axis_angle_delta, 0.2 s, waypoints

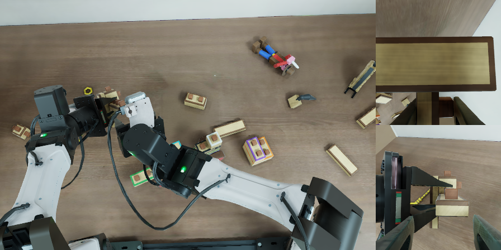R 307 163 211, 74 52 -43, 46 -85 -24, 48. L 371 211 149, 62 -52 -59, 76 24 60, 26. Camera 29 31 896, 35 -1 -94, -3 -100 0

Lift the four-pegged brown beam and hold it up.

right position: 0.6 -0.2 -0.8; rotation: -0.86 0.23 -0.46 1.2; gripper: 4.8
left position: -0.1 0.1 -0.2; rotation: 0.20 0.70 0.69 0.2; gripper: 0.0
